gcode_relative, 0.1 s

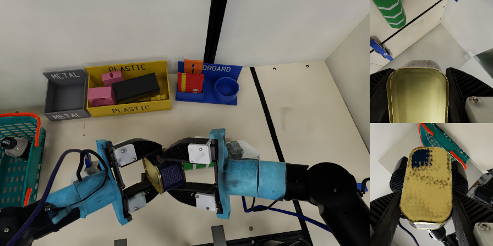R 202 -31 300, 27 90 -34, -73 -4 -68, 54. L 229 -5 265, 39 -85 -36, 75 7 66, 55. Camera 114 -36 706, 41 -7 -91, -13 -99 2

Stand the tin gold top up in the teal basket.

T1 G91 G1 X-0.4 Y0.2 Z-0.1 A0.0 B0.0 C0.0 S77.0
T2 G91 G1 X0.7 Y0.4 Z0.1 A0.0 B0.0 C0.0 S15.0
